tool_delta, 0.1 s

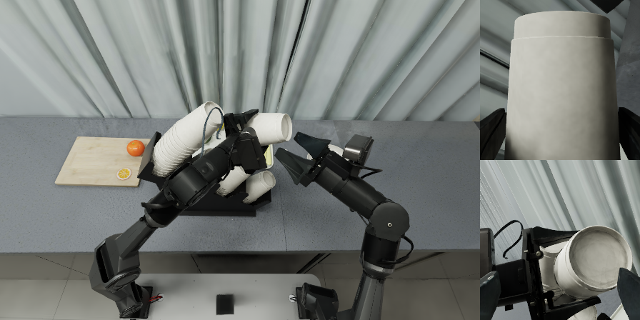R 117 405 311, -75 -8 66, 59 39 71, 86. L 54 443 384, 62 16 76, 33 83 -44, 80. Camera 883, 2 83 56, 100 -3 0

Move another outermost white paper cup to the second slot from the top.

R519519503494510504501 L515489490503508498494
